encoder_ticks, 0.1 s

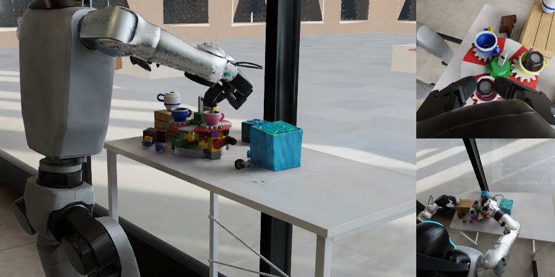R joints -66 -34 60 14 18 41 5, 362 -13 135, -24 65 -72, 94 34 -1, 21, tips -25 65 124, -24 93 117, -53 38 50. L joints -35 77 -32 -4 -16 1 -8, 326 166 208, -7 -60 -80, 85 -45 27, 15, tips 20 72 120, 21 91 122, 50 39 48. Camera -589 -1060 372, 65 72 -22, 74 -67 1
1298,1664,2726,2203,2248,2516,2101,21,-25,65,124,-24,93,117,-53,38,50,1653,2927,1679,2003,1866,2063,1951,15,20,72,120,21,91,122,50,39,48

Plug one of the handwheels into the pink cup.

1305,1677,2731,2237,2245,2484,2104,0,-25,65,124,-24,93,117,-53,38,50,1653,2927,1679,2003,1866,2063,1951,23,20,72,120,21,91,122,50,39,48
